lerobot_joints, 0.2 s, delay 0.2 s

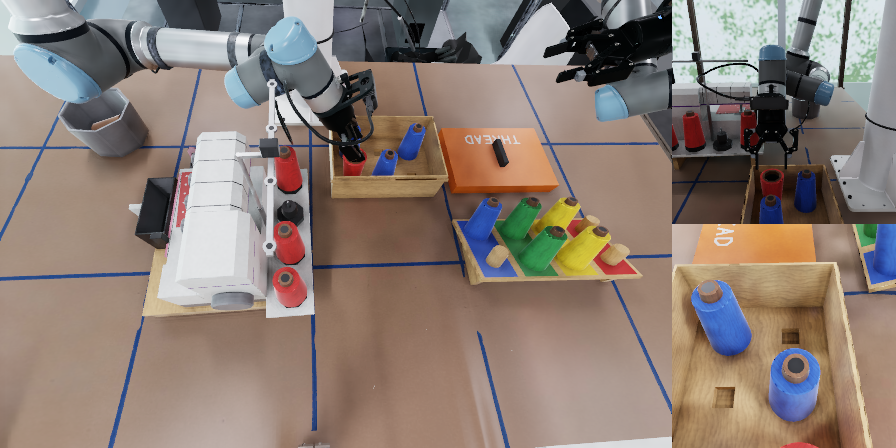R joints 21 -44 92 -64 109 -5, 338 120 151, 1 50 -87, 100 -2 0, 70. L joints -74 -87 -94 -237 -151 -53, 309 486 357, -2 -93 -38, -100 2 0, 70. Camera 801 6 705, -41 7 -91, 6 100 5
{"right_j1.pos": 21.2, "right_j2.pos": -43.8, "right_j3.pos": 92.0, "right_j4.pos": -63.9, "right_j5.pos": 108.7, "right_j6.pos": -5.2, "right_grip.pos": 80, "left_j1.pos": -73.8, "left_j2.pos": -86.5, "left_j3.pos": -93.9, "left_j4.pos": -236.9, "left_j5.pos": -151.4, "left_j6.pos": -53.0, "left_grip.pos": 80}

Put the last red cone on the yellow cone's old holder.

{"right_j1.pos": 20.1, "right_j2.pos": -44.4, "right_j3.pos": 86.4, "right_j4.pos": -57.9, "right_j5.pos": 107.7, "right_j6.pos": -4.9, "right_grip.pos": 75, "left_j1.pos": -73.8, "left_j2.pos": -86.5, "left_j3.pos": -93.9, "left_j4.pos": -236.9, "left_j5.pos": -151.4, "left_j6.pos": -53.0, "left_grip.pos": 80}
